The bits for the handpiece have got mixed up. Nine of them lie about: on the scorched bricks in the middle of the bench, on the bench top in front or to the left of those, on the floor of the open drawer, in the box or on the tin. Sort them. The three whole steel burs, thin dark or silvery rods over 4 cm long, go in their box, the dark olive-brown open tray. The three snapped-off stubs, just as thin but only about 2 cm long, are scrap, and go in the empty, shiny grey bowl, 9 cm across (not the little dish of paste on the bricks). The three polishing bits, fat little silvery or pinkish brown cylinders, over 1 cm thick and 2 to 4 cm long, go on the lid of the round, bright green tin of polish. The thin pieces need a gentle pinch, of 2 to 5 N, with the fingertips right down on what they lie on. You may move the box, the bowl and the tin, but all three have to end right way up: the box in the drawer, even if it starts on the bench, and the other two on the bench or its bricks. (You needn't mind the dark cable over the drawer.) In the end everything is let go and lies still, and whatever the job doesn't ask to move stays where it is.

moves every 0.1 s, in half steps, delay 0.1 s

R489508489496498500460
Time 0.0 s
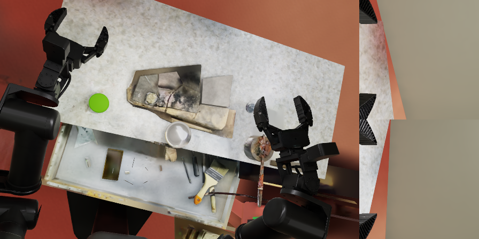C576 R612653272495526596600500505106e588677150 L484689329534529590593503463105e440682192

R476516479488494498460
R448534452475488497460
R429548432466484497460
R415554420462480492460
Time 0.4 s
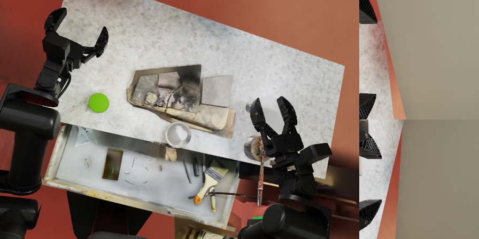C576 R605658266490538592599500511064e592676148 L484689329534529590593503463105e440682192

R412556418459480491469e576450460
R407558417459478489482
R410568399451480486494e650370455
R391580372441474483500e667330459
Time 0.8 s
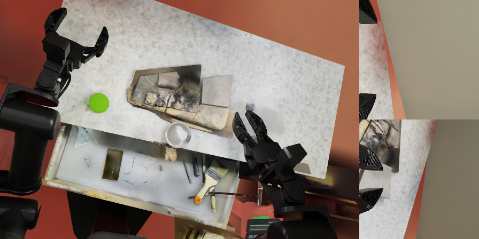C576 R590667256482556581597499522029e603668144 L484689329534529590593503463105e440682192

R374588353433472480500e679290478
R365598335425470477500e677256515
R367610326420472475500e664216573
R382620324419476471500e599340628
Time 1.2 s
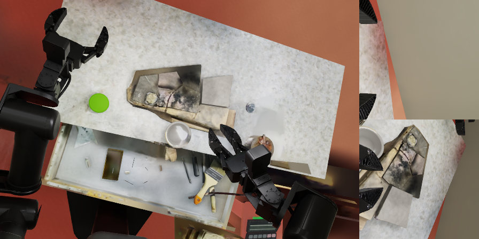C576 R570676243476573563592497538028e622649143 L484689329534529590593503463105e440682192

R410620334425482466500e521474654
R411622348433482465500e474556662
R403630350434474460500e452576676
R394640349437468457500e442556699
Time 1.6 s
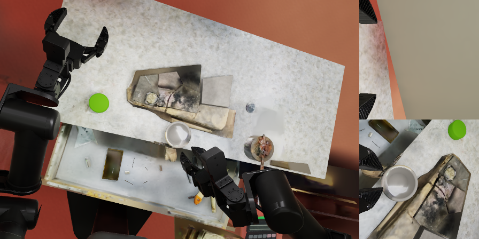C576 R555690225479590538589502545028e630638159 L484689329534529590593503463105e440682192

R391648348438462454500e427532725
R408670356443460452500e413538703
R430690367451462451500e400546676
R464710392465468456500e411548624
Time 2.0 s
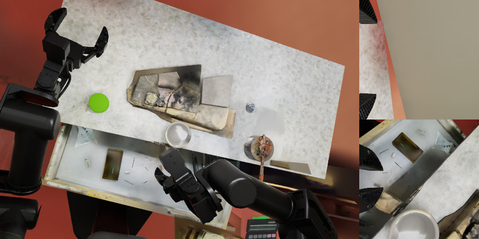C576 R538706211484598514585506553028e623646179 L484689329534529590593503463105e440682192

R490712424477476466500e426546572
R505686455488488481500e450546521
R508648484495498493500
R504616488
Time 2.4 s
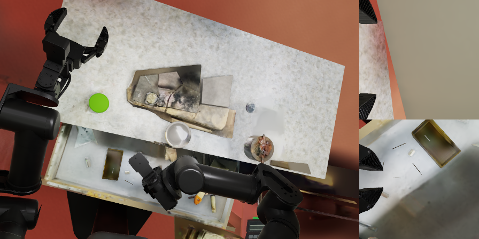C576 R535743202500600502579499562028e610655191 L484689329534529590593503463105e440682192

R504598488
R501564491
R501540493
R498518496
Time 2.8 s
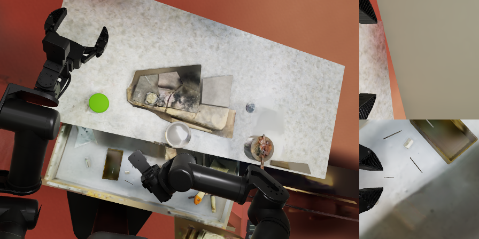C576 R535759201500600501579499562028e606660190 L484689329534529590593503463105e440682192

R498508496
R498502496
hold
hold
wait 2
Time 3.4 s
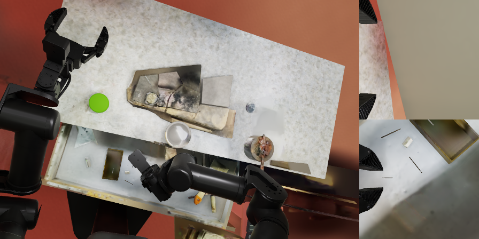C576 R535761200500600500579500562028e605661190 L484689329534529590593503463105e440682192

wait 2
R496506502500500500495
R495510504500500500495
R493514505500500500495
R495514504500502500495
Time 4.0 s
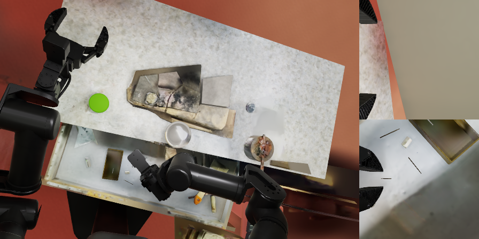C576 R535762201500600500579500562024e605661190 L484689329534529590593503463105e440682192

R495514504500502500495
R493514505500502500495
R493512505500500500495
R495512504500500500495
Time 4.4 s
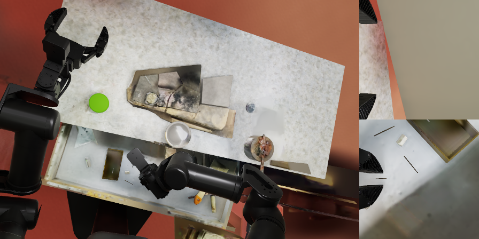C576 R534765202500600500579500561019e603662190 L484689329534529590593503463105e440682192

R497512503500500500495
R498514501
R500510500
R500506500
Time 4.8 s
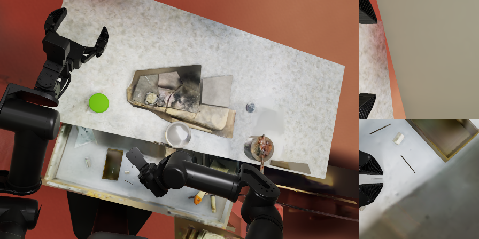C576 R533767202500600500579500561014e602663191 L484689329534529590593503463105e440682192

hold
R498502501
R498504501
R498504501
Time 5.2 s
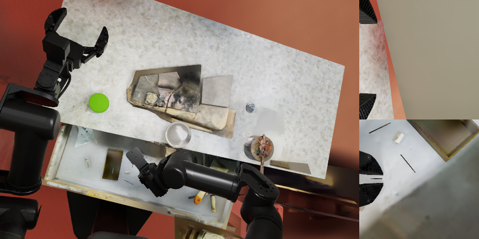C576 R533768202500600500579500561013e602663191 L484689329534529590593503463105e440682192

R500504500
hold
R499502498
R500504500
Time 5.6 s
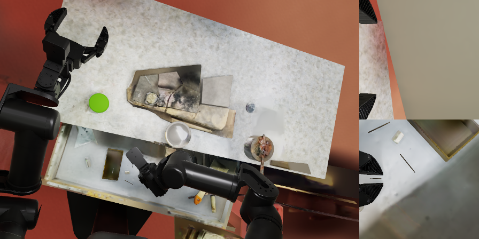C576 R533769202500600500579500561013e601663191 L484689329534529590593503463105e440682192

R500504500
R498504501
R500500500
hold
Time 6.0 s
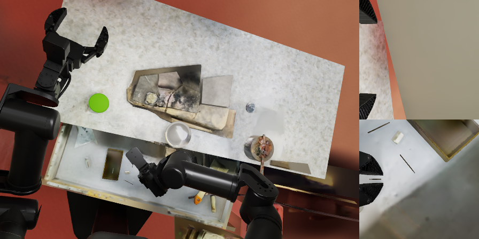C576 R533769202500600500579500561013e601663190 L484689329534529590593503463105e440682192

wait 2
R500502500
hold
R500502500500500500495
R500502500500500500495
R502502499500500500495
R503502501
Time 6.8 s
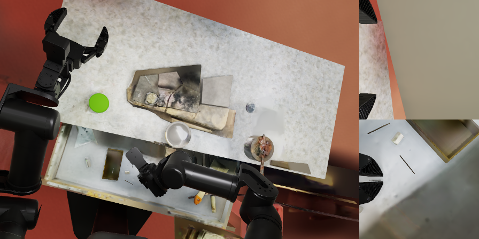C576 R533769202500600500579500561007e601663190 L484689329534529590593503463105e440682192

hold
hold
hold
hold
R503492501500500500496
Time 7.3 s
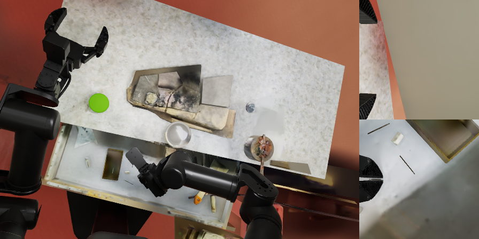C576 R533769202499600500579500561003e601663190 L484689329534529590593503463105e440682192

R503482501
R499466503
R495454504
R496468506
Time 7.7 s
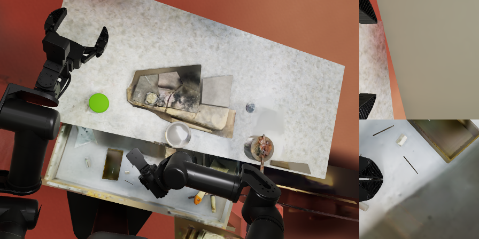C576 R534765201500600500579500561001e603662190 L484689329534529590593503463105e440682192

R495486504501500502509
R497496503
R497496503
R497496503
R497496503
hold
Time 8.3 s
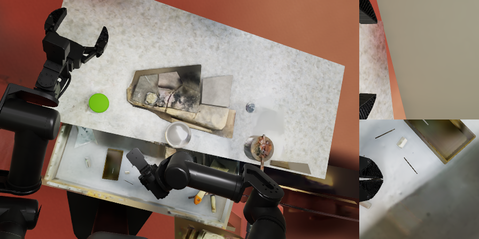C576 R533763202500600500579500561001e604661191 L484689329534529590593503463105e440682192

hold
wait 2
R501484502500498500500
R503466503500496500500
R506428515502492499500
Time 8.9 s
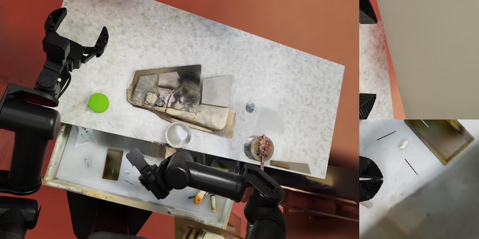C576 R533760202500600499579501562001e604660191 L484689329534529590593503463105e440682192

R508396520502490499500
R506376530503486501500
R509370531503486501500
R511368537504484500500
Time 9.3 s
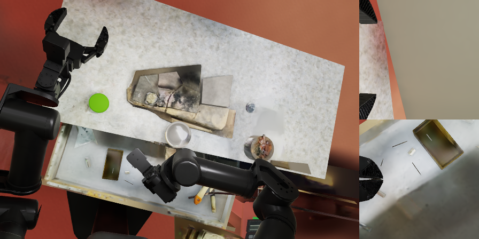C576 R535739204500600498574501567001e609653196 L484689329534529590593503463105e440682192

R513368538504482500500
R518372544504478500500
R521374550506474500500e512382564
R528382568506462500500e502366566
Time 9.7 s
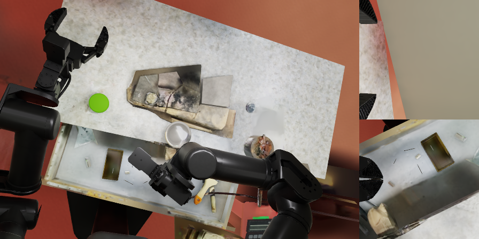C576 R537713209499600498564502577001e612639205 L484689329534529590593503463105e440682192

R538388582506452498500
R547418602506444498500
R549442612506436500500
R541492600503442501500e512398502
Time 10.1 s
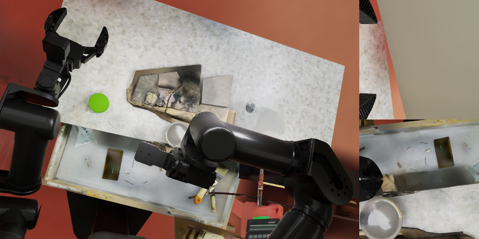C576 R545695224500600499534501594002e611619215 L484689329534529590593503463105e440682192

R549514603504432498500e526362480
R552542600501434497500e525388481
R550560594500436496500e517416484
R544556569497440497500e512442488
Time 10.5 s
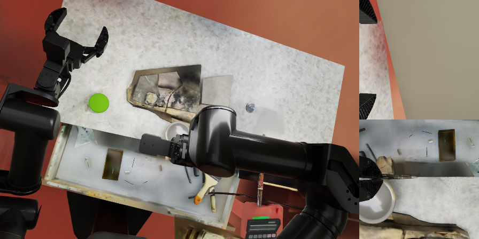C576 R548700233498600503521498598002e611609215 L484689329534529590593503463105e440682192

R537548543496448495500e508462492
R531532517493460494500e504476494
R523518497493478494500
R510508494497494497500
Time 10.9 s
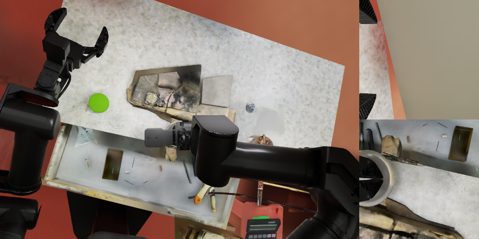C576 R552707241499600501498499600002e613604214 L484689329534529590593503463105e440682192

hold
hold
hold
hold
R500502500500500500514
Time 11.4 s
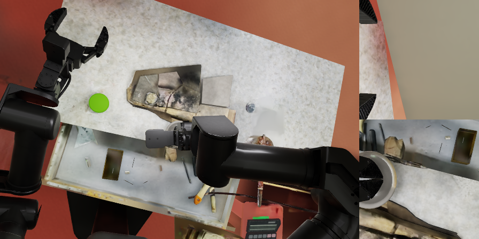C576 R553708241500600500497500600002e613603214 L484689329534529590593503463105e440682192

R500500500500500500509
R500482500500500500505
R500464500
R495430489502498499500
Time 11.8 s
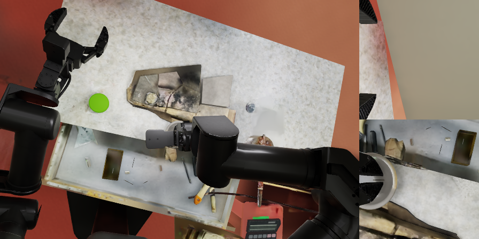C576 R553706240500600500496500600010e613602214 L484689329534529590593503463105e440682192

R491410478502494499500
R474432442503484501518
R464464409503478501518e488482507
R457512386501474502514e473516529
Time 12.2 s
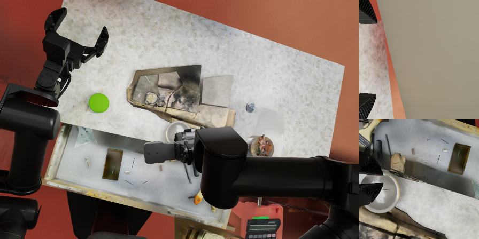C576 R550693231500600500490500600018e613597213 L484689329534529590593503463105e440682192

R458540394503474501505
R463578394497476499500
R464598402497478499500
R476620415496484500500e438586539
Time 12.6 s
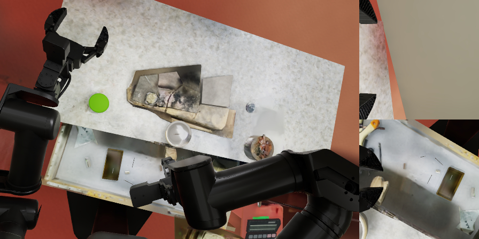C576 R541703211499600503474497596027e605606220 L484689329534529590593503463105e440682192

R484630431496488500500e446582522
R496636443496490495500
R493638442494492496500
R492638445495492498500
